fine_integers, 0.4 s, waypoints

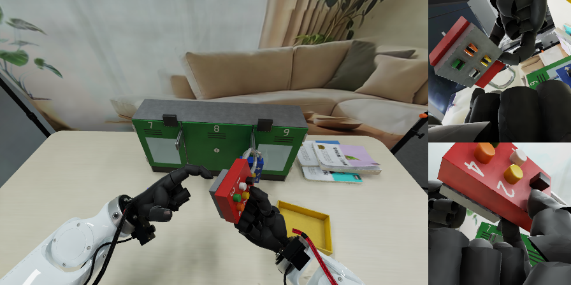R 373 -71 270, 53 18 82, -36 -84 42, 22, tips -4 -136 189, -3 -165 188, -20 -127 109, -5 -129 101, 11 -124 92. L 336 23 273, -44 -84 32, 85 -51 -16, 93, tips -62 75 188, -55 183 194, -34 122 110, -15 126 104, -3 128 97. Camera 161 -12 613, 71 1 -70, 0 -100 -1
37281,-7077,27000,6792,4441,25392,2159,-407,-13635,18943,-301,-16479,18784,-1976,-12691,10922,-489,-12893,10099,1104,-12432,9225,33590,2341,27342,12195,8908,-18786,9291,-6218,7541,18809,-5456,18288,19426,-3353,12230,10986,-1476,12601,10449,-283,12813,9707

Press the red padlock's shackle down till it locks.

37881,-7276,26400,5966,7098,24732,0,-528,-13712,18975,-352,-16569,18839,-1976,-12691,10922,-489,-12893,10099,1104,-12432,9225,36090,2344,27842,15072,10687,-17050,9461,-6176,7577,18827,-5410,18252,19426,-3355,12231,10984,-1478,12602,10446,-283,12813,9707
